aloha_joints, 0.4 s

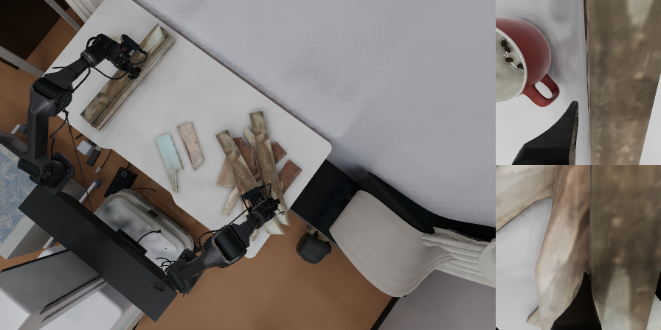R joints -18 131 -64 2 26 -83, 339 -410 49, 1 -1 -100, 90 -44 1, 62. L joints 8 142 -108 3 60 8, 474 366 108, -1 2 -100, -6 -100 -2, 89. Camera 356 -325 1443, 7 5 -100, 59 -81 0
[0.139, 2.473, -1.893, 0.044, 1.041, 0.138, 0.89, -0.321, 2.282, -1.116, 0.037, 0.452, -1.444, 0.62]

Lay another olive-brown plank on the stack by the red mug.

[-0.001, 2.345, -1.725, 0.034, 1.026, -0.074, 0.90, -0.282, 2.152, -1.074, 0.046, 0.550, -1.373, 0.21]
